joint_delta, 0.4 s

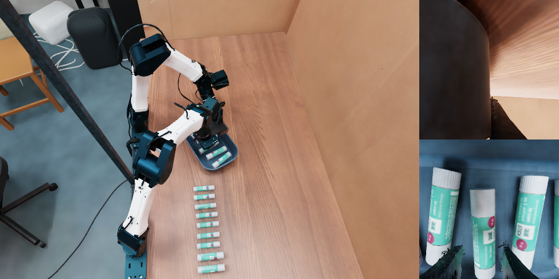R joints 55 130 105 -58 4 26, 282 127 48, 13 6 -99, 47 -88 1, 30. L joints 14 105 55 -31 49 -111, 342 208 58, 28 -70 -66, 87 47 -13, 4. Camera 242 -423 1034, 5 50 -87, 99 -10 -1

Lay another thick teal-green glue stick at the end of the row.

R495510517496493510508 L497502498497492501496
